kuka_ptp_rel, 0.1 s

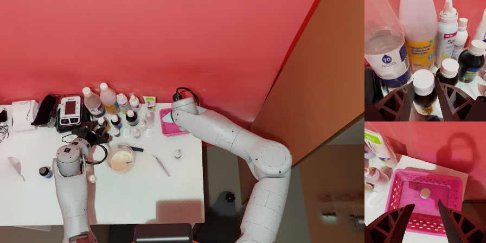R joints -5 -66 -10 -79 132 38 -50, 561 -39 136, 40 9 -91, 28 -96 2, 38. L joints 86 -73 -102 -90 1 35 -36, 551 287 93, 81 -26 -53, -30 -95 1, 28. Camera 45 -37 1310, 38 -1 -92, -2 -100 1

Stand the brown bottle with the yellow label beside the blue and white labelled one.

R: GRIP(38.6)
L: PTP_REL {A1 -0.21, A2 0.78, A3 -0.49, A4 -3.00, A5 -0.30, A6 3.37, A7 -0.72}
L: GRIP(0.0)
